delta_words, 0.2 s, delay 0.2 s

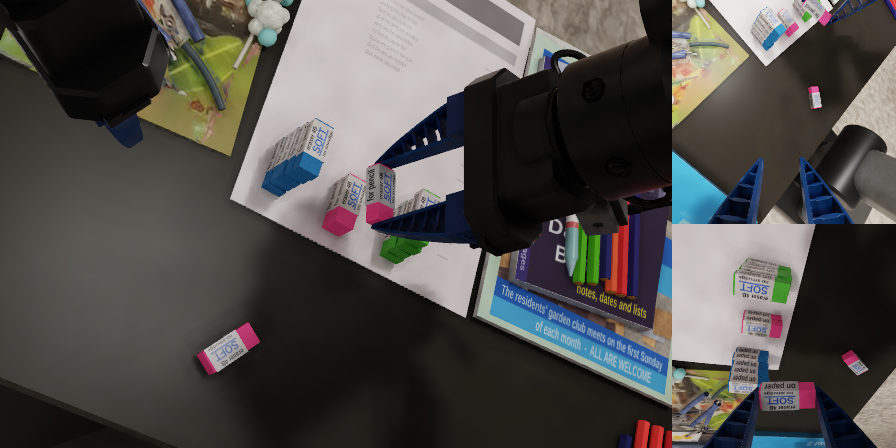R 382 602 254, -32 95 -2, -8 -5 -100, 44. L 160 533 239, 57 81 -10, 44 -41 -80, 28. Camera 708, 47 83 31, 87 -49 0

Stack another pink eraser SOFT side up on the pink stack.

R right 17 down 21 away 21 tipnear 1 cw 13 tipright 19 close 11 L left 3 down 1 cw 1 tipleft 1 open 1
